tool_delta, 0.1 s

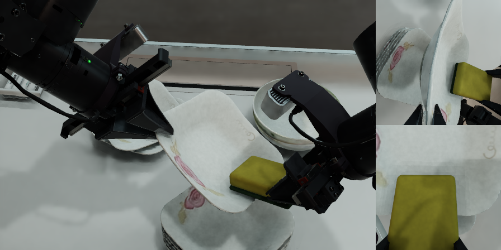R 116 408 283, -53 83 17, 62 24 74, 47. L -32 377 338, 68 73 6, 73 -68 -6, 10. Camera 609, 0 74 68, 100 0 0

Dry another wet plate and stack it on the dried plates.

R482498482502496500455 L500495501502501498490
